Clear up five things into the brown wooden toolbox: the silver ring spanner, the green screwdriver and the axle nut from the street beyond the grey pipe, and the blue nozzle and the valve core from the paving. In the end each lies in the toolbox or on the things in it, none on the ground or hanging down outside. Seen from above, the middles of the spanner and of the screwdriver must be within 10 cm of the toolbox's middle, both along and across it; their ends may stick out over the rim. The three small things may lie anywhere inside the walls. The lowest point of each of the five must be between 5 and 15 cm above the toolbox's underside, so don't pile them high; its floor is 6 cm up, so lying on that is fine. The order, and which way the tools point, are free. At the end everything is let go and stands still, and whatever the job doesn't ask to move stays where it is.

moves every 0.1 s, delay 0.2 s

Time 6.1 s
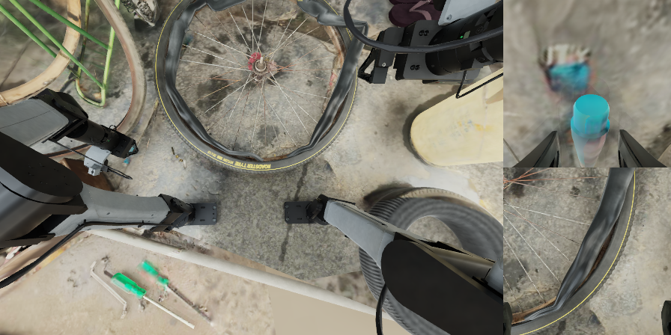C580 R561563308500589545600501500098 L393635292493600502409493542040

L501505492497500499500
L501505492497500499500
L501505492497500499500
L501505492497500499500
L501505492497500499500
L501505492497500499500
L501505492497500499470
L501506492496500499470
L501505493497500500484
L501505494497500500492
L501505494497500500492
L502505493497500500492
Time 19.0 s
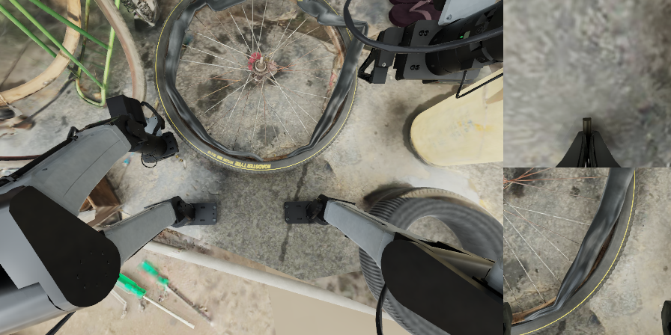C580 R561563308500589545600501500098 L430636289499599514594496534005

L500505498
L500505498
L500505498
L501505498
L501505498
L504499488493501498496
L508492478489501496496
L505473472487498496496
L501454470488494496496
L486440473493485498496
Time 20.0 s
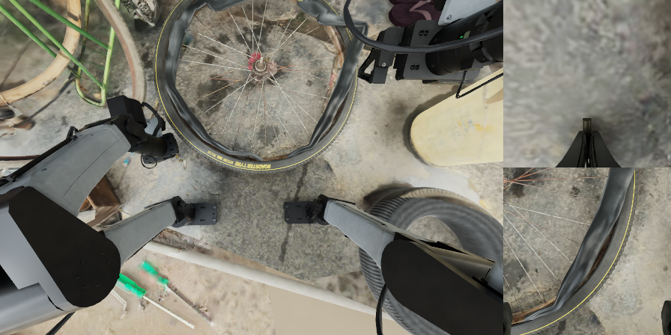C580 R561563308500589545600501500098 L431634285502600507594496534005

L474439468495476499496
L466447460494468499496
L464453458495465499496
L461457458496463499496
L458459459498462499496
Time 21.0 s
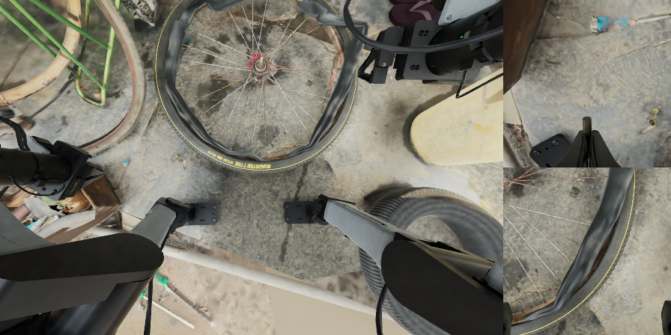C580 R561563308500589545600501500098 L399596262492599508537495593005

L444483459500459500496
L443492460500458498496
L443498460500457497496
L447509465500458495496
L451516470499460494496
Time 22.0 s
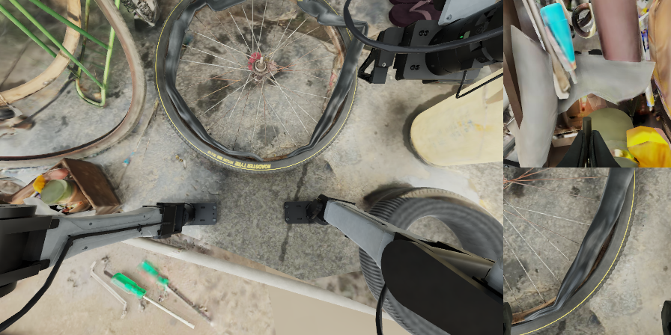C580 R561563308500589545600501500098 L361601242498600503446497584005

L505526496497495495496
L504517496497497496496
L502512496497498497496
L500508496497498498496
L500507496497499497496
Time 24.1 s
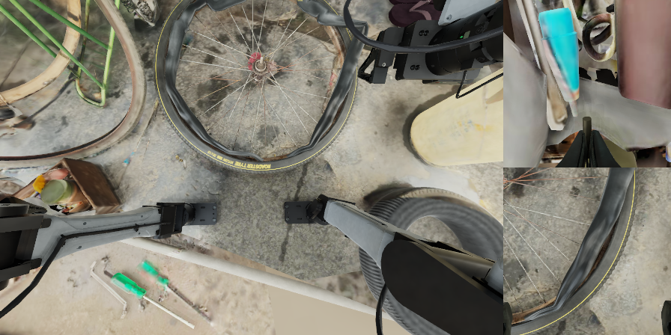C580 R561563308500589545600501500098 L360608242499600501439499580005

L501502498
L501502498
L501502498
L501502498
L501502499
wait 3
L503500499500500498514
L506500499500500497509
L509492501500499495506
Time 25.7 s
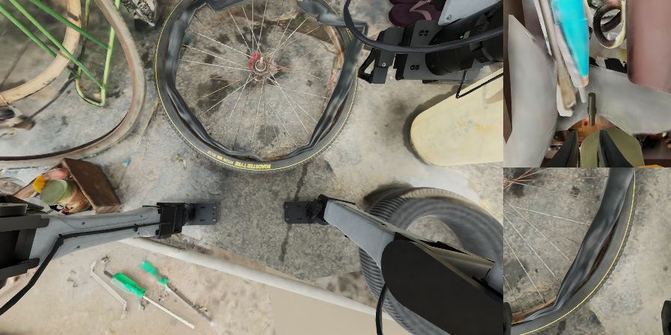C580 R561563308500589545600501500098 L362605241503600500441502581017

L526490435502533520512
L527504436500539519507
L524516439498543518510
L522521440497545518507
L522524440495545518510
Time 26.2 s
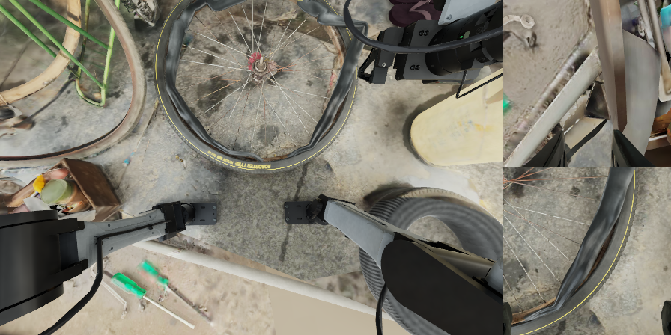C580 R561563308500589545600501500098 L376604215490599504466492594035

L521524440493545519507
L520525442491544519508
L519527445490542518505
L515531450490539515500
L513533453490536514500
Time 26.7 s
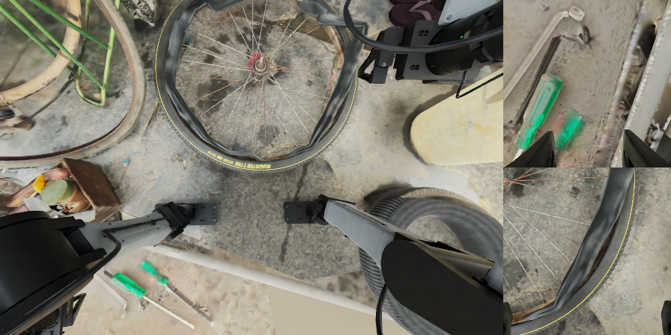C580 R561563308500589545600501500098 L392617190480598507507494600048

L509535471494528511500
L509536488499521507500
L502523498500515506500
L496509499500509506500
L493499497499505507500
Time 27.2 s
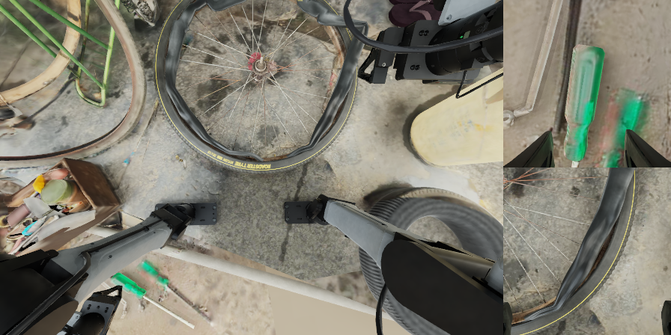C580 R561563308500589545600501500098 L400633180479597512537497593048

L493496497499502507500
L494496499500501506500
L495496500501501505500
L495496500501501505500
L496496501501501505500
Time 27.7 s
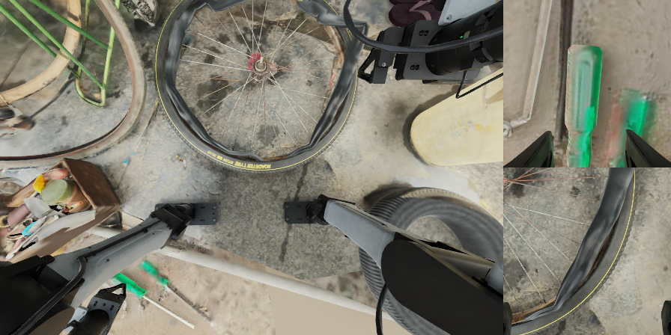C580 R561563308500589545600501500098 L399634179478597510539499592048

L496496500501500505500
L496496501501500505500
L496496500501500505500
L496496500501500505500
L496497501501500505500
L495496501501500505500
L496496501501500505500
L496496501501500505500
L496496501501500505500
L496496500501500505500
L496496501501500505500
L496496500501500505500
L496497500501500504500
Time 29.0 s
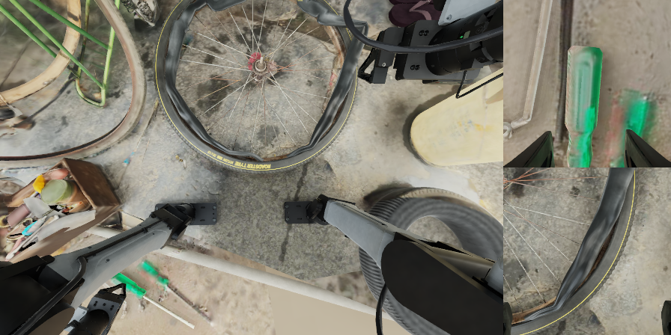C580 R561563308500589545600501500098 L399633179477597511540499592048

L497497500501500504500
L497497500500500504500
L497497500500500504500
L497497500500500503500
L497496500500500503500
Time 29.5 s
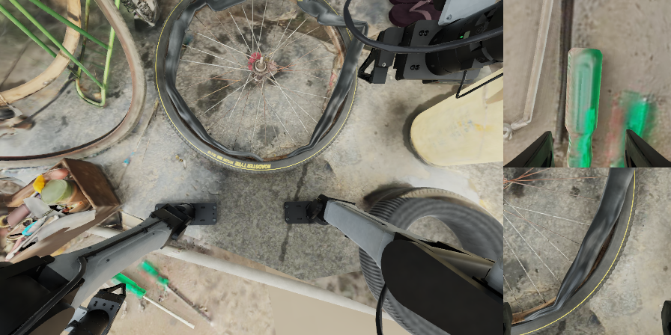C580 R561563308500589545600501500098 L399634179476597511540499592048

L497496500500500503500
L496502494498501504500
L495508490495502504500
L497520490495503504500
L499531491495504502500
L501534494497504501500
L501531495498503501500
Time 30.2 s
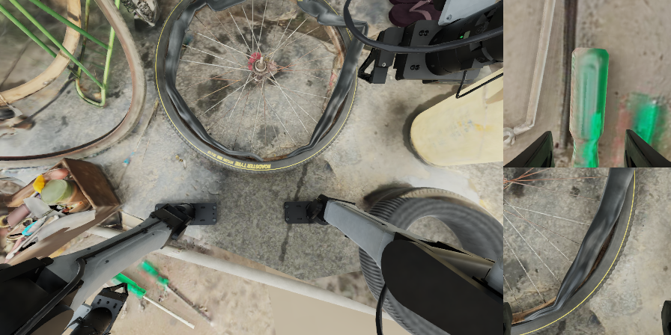C580 R561563308500589545600501500098 L398639178476597509542502591048

L500522496499502501500
L501517497500501501500
L501509498500501501470
L502505500501500500470
L502502500501500500483
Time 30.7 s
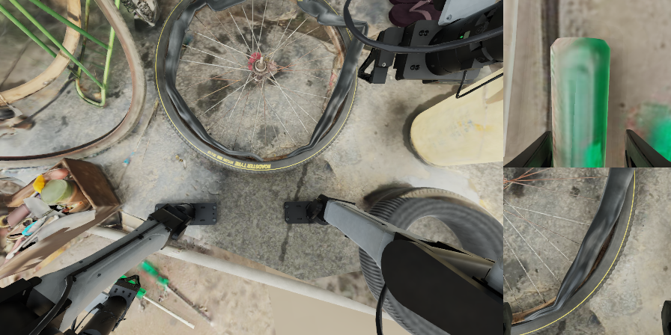C580 R561563308500589545600501500098 L399648178477597510544502590033

L502502501502500500489
L502502501501500500489
L502502501502499500489
L502502501
L502502501
L502502501
L502502501
L502502502
L502502501
L502502502
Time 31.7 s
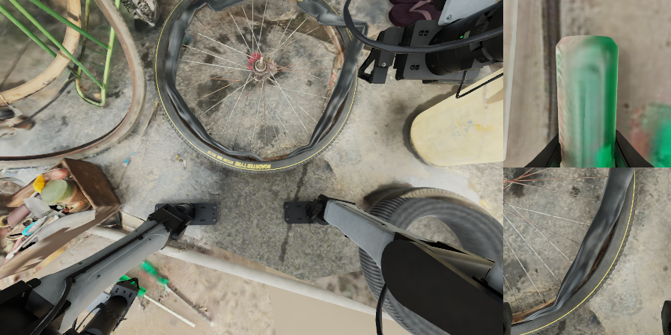C580 R561563308500589545600501500098 L399648178476597510545502589030

L502502502
L508493510505500497490
L513485518509500495490
L511463521509499494490
L505441518506498495490
L483422510497491498490
L467415508492485499490
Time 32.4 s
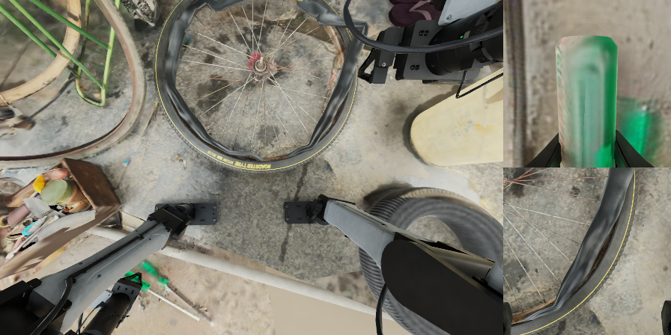C580 R561563308500589545600501500098 L402640183482597518542491590030

L453423518492478499490
L449432523494472499490
L448441527495466499490
L447443527494462500490
L446444529493459501490
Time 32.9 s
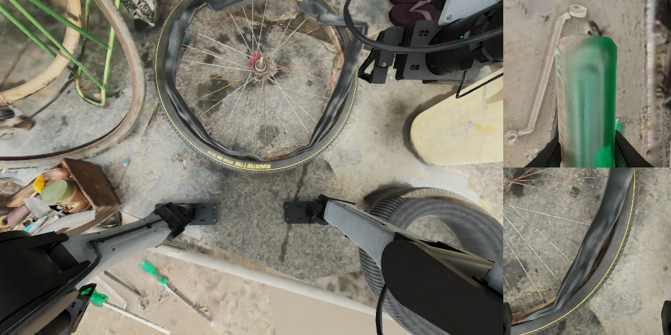C580 R561563308500589545600501500098 L385617190481598507526498597030

L446444529493457502490
L446450531494455502490
L446459532496453501490
L444470533498453504490
L440475533498453508490
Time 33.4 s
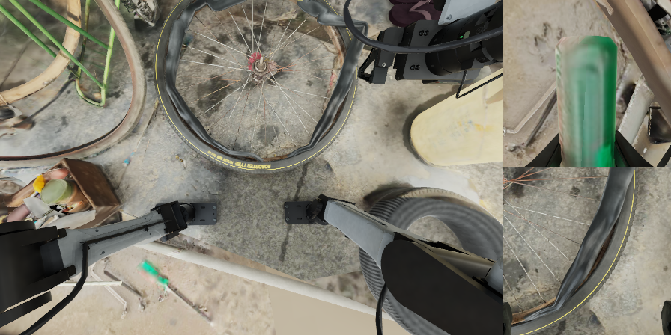C580 R561563308500589545600501500098 L360599205482598493484504599030

L446493527499459512490
L450507521500465514490
L469519510500476512490
L478523502499484510490
L492521498498491506490
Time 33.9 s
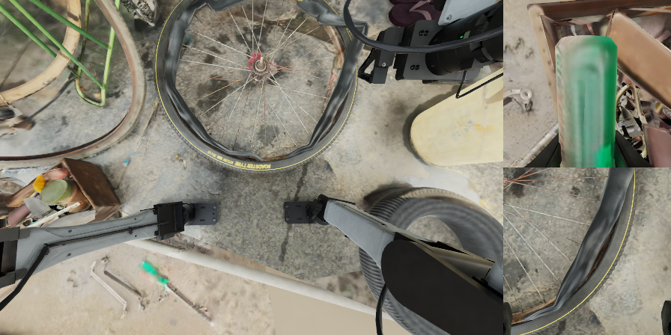C580 R561563308500589545600501500098 L341603219482598488444500583030

L498516498497496503490
L496504497497498504490
L493496497496499505490
L490491497496499507490
L490490497496499506490
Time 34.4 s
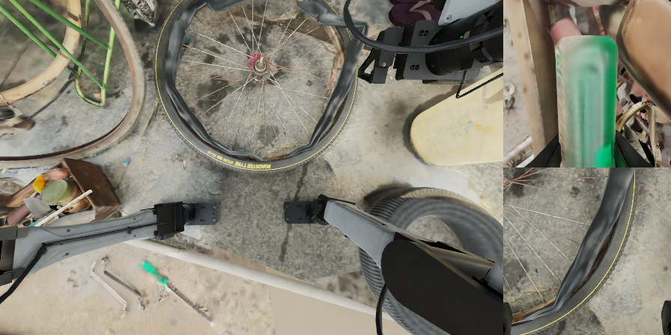C580 R561563308500589545600501500098 L343611219486598488440501580030

L491490497496499506490
L491490497496499506490
L491490498496499506490
L491490498496499506490
L491490497496499506490
L491490497497499506490
L491490497497499506490
L491490498497500506490
L491490498497500506490
L491490498497500506490
L491490498497500506490
L491490498497500506490
L491490498497500506490
L493491498497499505490
L496491498498499504490
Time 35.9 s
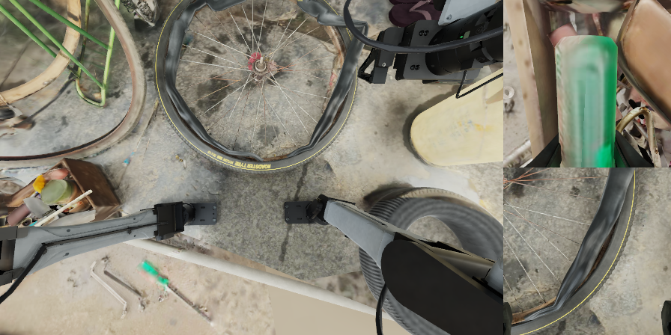C580 R561563308500589545600501500098 L342611219484598487440501580030

L498492499498499503490
L499492500
L500492500
L500492500
L500493501
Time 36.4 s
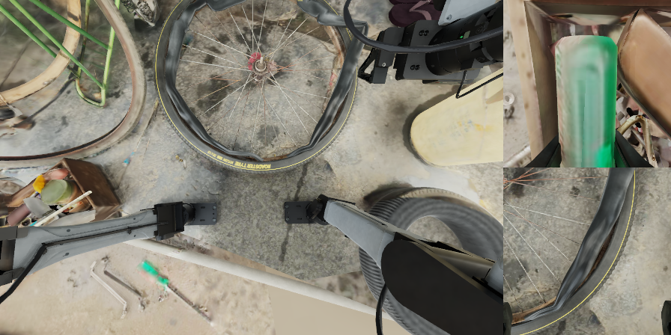C580 R561563308500589545600501500098 L341611218482597485439501579030

L500493501
L503493501499500500514
L506494501499500499509
L510486504500500497506
L514479506501501495500
L521463502502499497500
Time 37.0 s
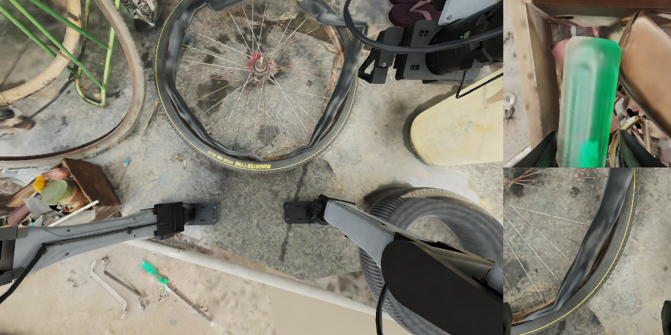C580 R561563308500589545600501500098 L341611218483597485439501579040

L525450497503498501500
L541460481505495503500
L552473466506493505500
L566499456506491501500
L568517456506493499500
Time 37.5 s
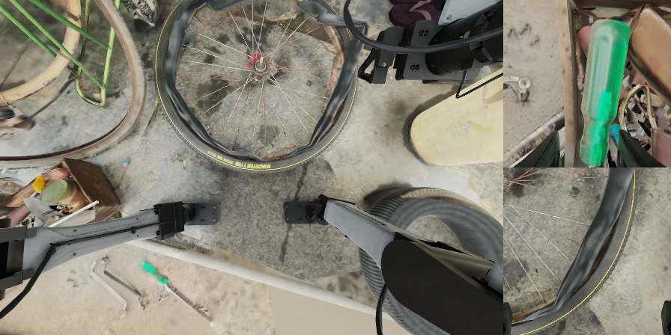C580 R561563308500589545600501500098 L351599213481597487435498576040

L564528460506495498500
L562529460505496498500
L561528460504496499500
L561528459503497499500
L562529459503497498500
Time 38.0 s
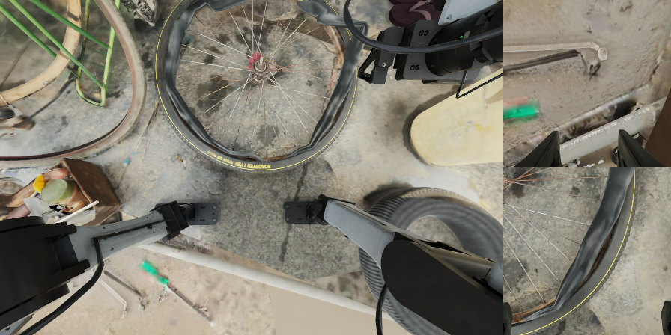C580 R561563308500589545600501500098 L382610193490599491422498562039

L562531458502498498500
L559532460502499497495
L556534462503500497495
L549536466503501497500
L545537469502501497500
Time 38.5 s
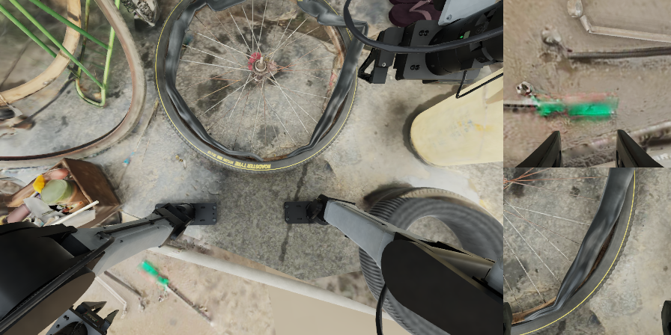C580 R561563308500589545600501500098 L409622174496600493414500551035

L534538484505502497500
L525539497507503498500
L513528504506504498500
L506516506504503499500
L501505503502503500500
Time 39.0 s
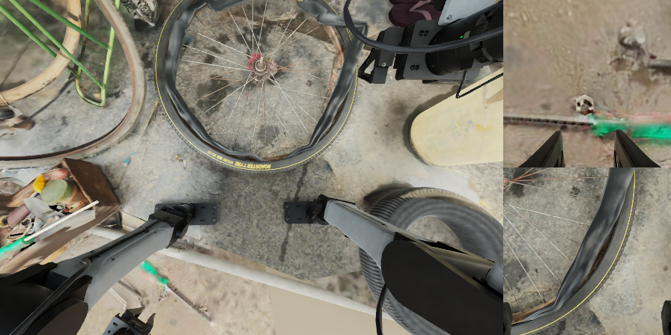C580 R561563308500589545600501500098 L423636167500600499412501548035

L501503503
L502503505503501500500
L502503506503501500500
L502503506503501500500
L502503506503501500500
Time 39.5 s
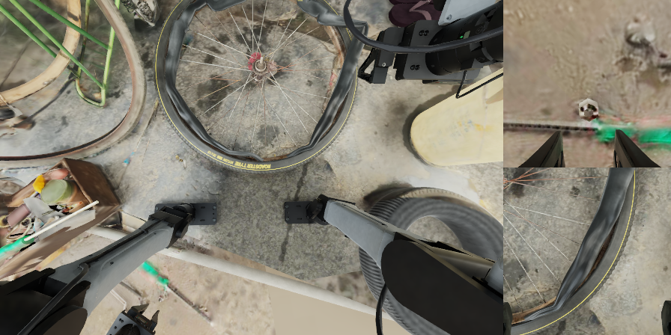C580 R561563308500589545600501500098 L423637166500600497413501550035

L502503507504501500500
L502503507504501500500
L502503507504501500500
L502503507504501500500
L502503507504501500500
L502502507504500500500
L502502506503500500500
L501501505
L500501503
L500501504
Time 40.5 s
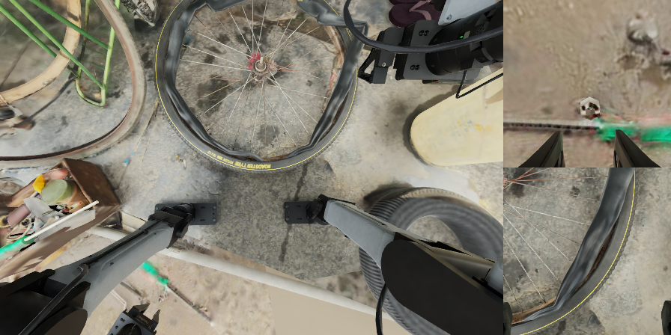C580 R561563308500589545600501500098 L424637167500600499414501550035

L500501504
L500501503
L500501503
L500501503
L500501503
L500501504
L500501503
L500501503
L500501502
L499507498498498501500
L497513493495497502500
L498522496496495502500
L498527496496493502500
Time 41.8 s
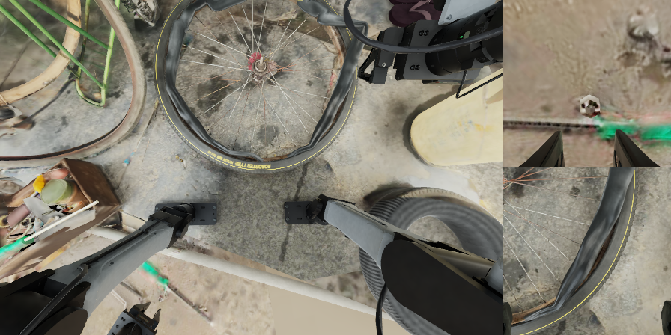C580 R561563308500589545600501500098 L424639168500600499414501550035

L499525499497493501500
L500520500498494501500
L499513497498496501500
L499510496498497501500
L499509498499497500500
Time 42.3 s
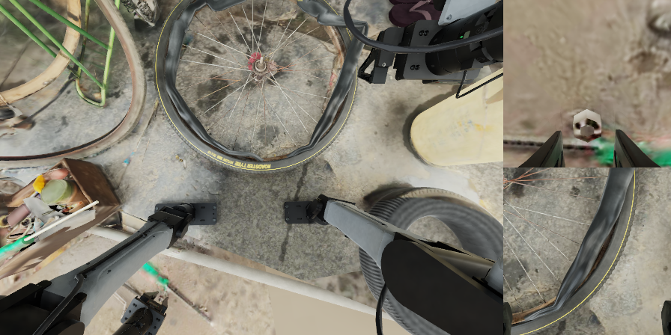C580 R561563308500589545600501500098 L425648170500600499411501546035

L500509501
L499506501
L499506501
L500506501
L500506501
L500506501
L500506501
L500506501
L500506501
L500506501500498500474
L500506501500498500474
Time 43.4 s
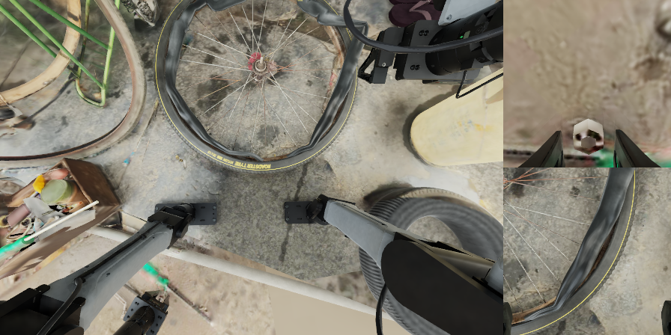C580 R561563308500589545600501500098 L425649169500600499411501546035

L500506501500498500487
L500506502501498500493
L500506502501498500493
L500506502501498500493
L500506502
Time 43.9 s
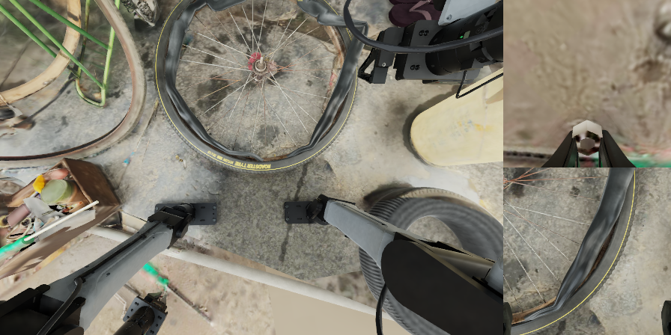C580 R561563308500589545600501500098 L425649169500600499411501545017

L500506502
L500506502
L500506502
L500506502
L500506502
L500506502
L500506502
L503498511505498498490
L506489519509498497490
L502469527510499497490
L497449530509500498490
L481433532503503500490
L466428536499506501490
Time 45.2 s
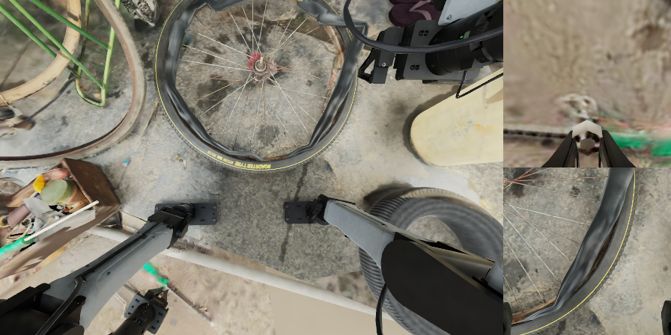C580 R561563308500589545600501500098 L427645176503600508411499545017

L456436548499507501490
L455444554500506501490
L456450556500505501490
L456452554500504501490
L454452554499503502490
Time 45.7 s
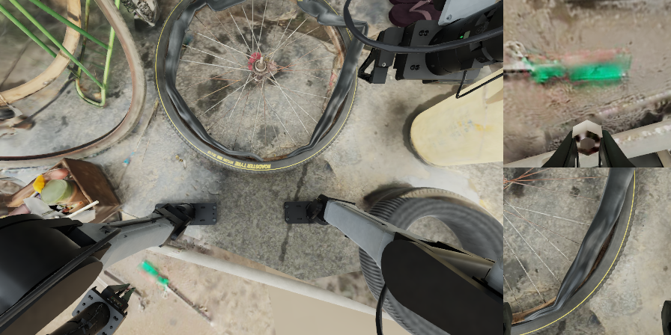C580 R561563308500589545600501500098 L409621192502600503419499559017

L453453553498502502490
L453455555498502502490
L453456555498502503490
L452461555498502502490
L450466556499502501490
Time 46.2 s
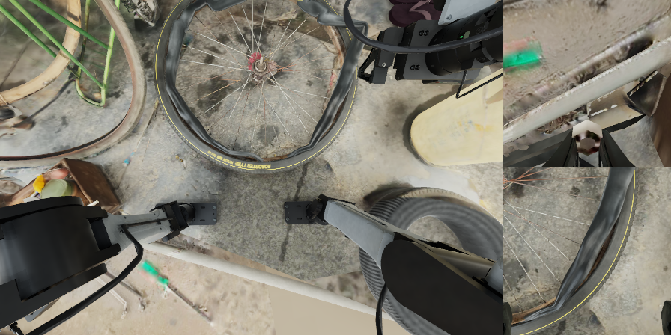C580 R561563308500589545600501500098 L388604214498600500430498571017

L449476555499502501490
L449484553499502501490
L456501544499502500490
L459514537499502499490
L472524523
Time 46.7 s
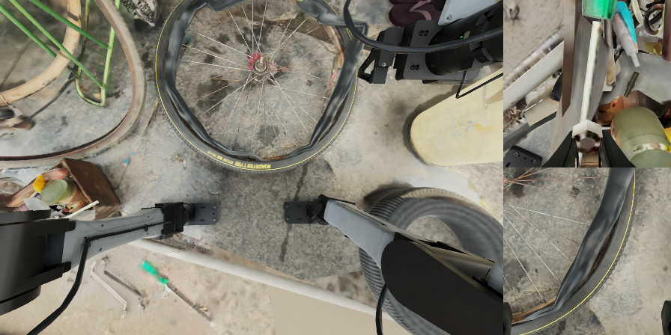C580 R561563308500589545600501500098 L365596237496600501439497579017

L477527514
L491521506499498502490
L502519502499498500490
L503512502
L500504502
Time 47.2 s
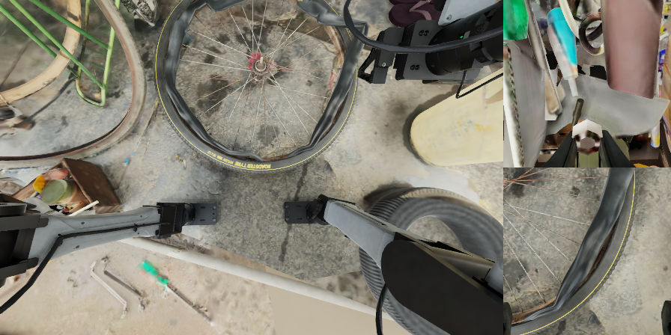C580 R561563308500589545600501500098 L360607242501600501440500580017

L496498502
L497498502
L498498502
L499498502
L499498502
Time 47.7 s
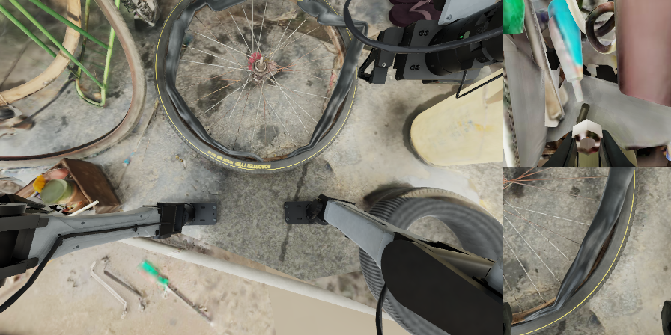C580 R561563308500589545600501500098 L361608242502600501439500579017

L500498502
L500498501
L500498501
L500498501
L500498501
L500498500
L500498500
L500498500
L500498500
L500498500
hold
L500498500
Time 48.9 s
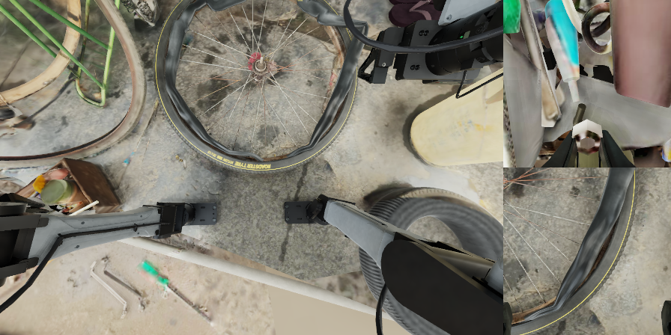C580 R561563308500589545600501500098 L361609243501600501439500579017

L500498500
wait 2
L500498499
L500498500
hold
L503498499500500499514
L506498499500500498509
L508490500500500496506
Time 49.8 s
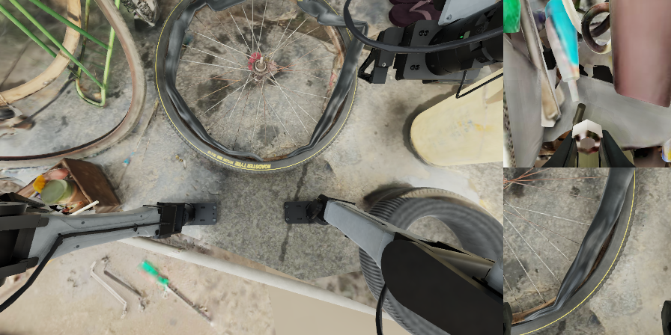C580 R561563308500589545600501500098 L360609243501600500439501579022

L509482502500499495500
L506465494502505502500
L501454486505510509500
L503461463506523514500
L503471443506533518500
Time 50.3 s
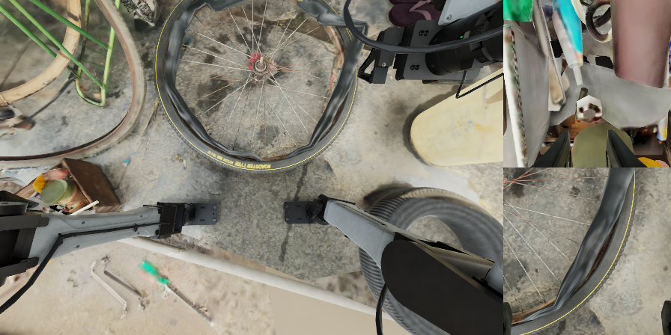C580 R561563308500589545600501500098 L362602242501600501441500581025

L507494431503541517505
L509515431500548515505
L508530435497552513505
L505535437496554514500
L505537438495553515500
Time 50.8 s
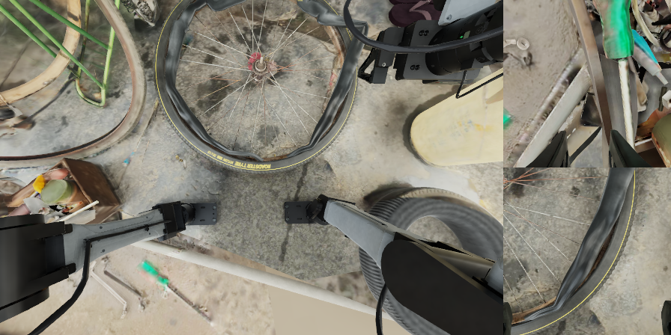C580 R561563308500589545600501500098 L369600214487599507474490596030

L504539437494553515500
L505545441495551513500
L505548444495549511500
L503546450495544511500
L502544454495540511500
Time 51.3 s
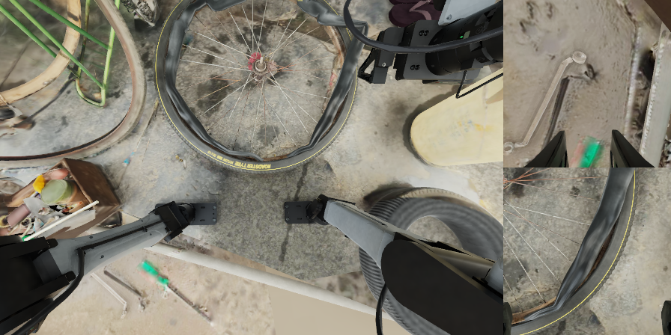C580 R561563308500589545600501500098 L376616188481598510527495596031

L504544472498531508500
L506546487502524505500
L502532499503516504500
L499519502504510504500
L496508501503506505500
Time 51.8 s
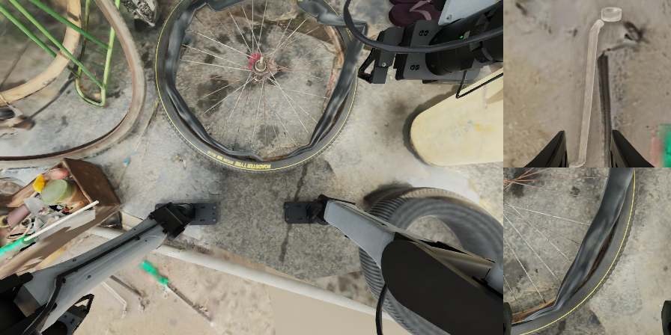C580 R561563308500589545600501500098 L380632176482598513557499582031

L496505501503503504500
L497505501504502504500
L498505502505501503500
L498505503505501503500
L498505503505501503500
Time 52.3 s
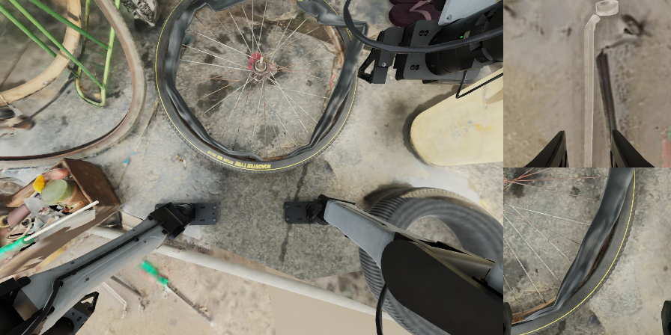C580 R561563308500589545600501500098 L380633176481597512561502579031

L499505503505501503500
L499505503505501503500
L499505503505501502500
L498505503505501502500
L498505503505501502500
L498505503505501502500
L498505503505501502500
L498505503505501502500
L499504502504500502500
L499501500503500502500
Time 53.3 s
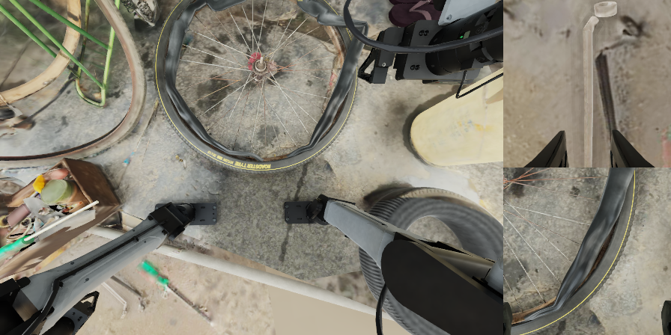C580 R561563308500589545600501500098 L380634176481597514561501579031

L498498499
L498498500
L498499500
L499499499
hold
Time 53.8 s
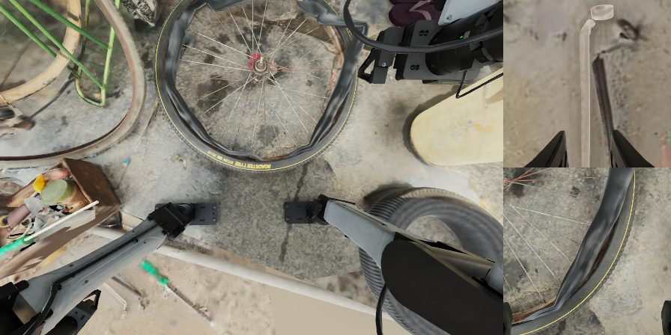C580 R561563308500589545600501500098 L380635177480596516561500579031

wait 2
L496507495498500502500
L493515491496500504500
L494526492496501503500
L498535496497501502500
L502535502499501500500
L504530503500500499500
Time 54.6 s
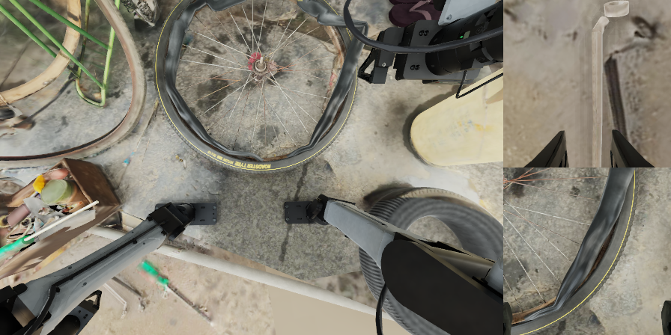C580 R561563308500589545600501500098 L378640175478596515562502578031

L502520502
L502515501499500500500
L503512503500500499500
L504513504
L505511504
